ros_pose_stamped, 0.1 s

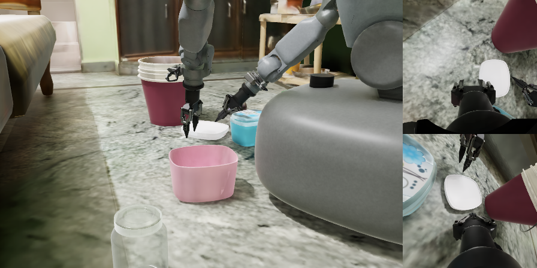R 613 -162 27, 54 44 -72, 80 0 60, 0. L 551 42 43, 18 -11 -98, 28 -95 16, 55. Camera -342 909 448, 66 -68 -32, -72 -70 0
right_pose: {position: {x: 0.6132, y: -0.1621, z: 0.0267}, orientation: {x: 0.603, y: 0.705, z: 0.367, w: 0.067}}
right_gripper: {position: 0.0000}
left_pose: {position: {x: 0.5514, y: 0.0424, z: 0.0429}, orientation: {x: 0.983, y: 0.149, z: 0.084, w: 0.068}}
left_gripper: {position: 0.0550}

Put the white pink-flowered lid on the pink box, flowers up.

right_pose: {position: {x: 0.6146, y: -0.1618, z: 0.0121}, orientation: {x: 0.602, y: 0.706, z: 0.366, w: 0.069}}
left_pose: {position: {x: 0.5563, y: 0.0452, z: 0.0246}, orientation: {x: 0.982, y: 0.152, z: 0.086, w: 0.068}}
left_gripper: {position: 0.0564}
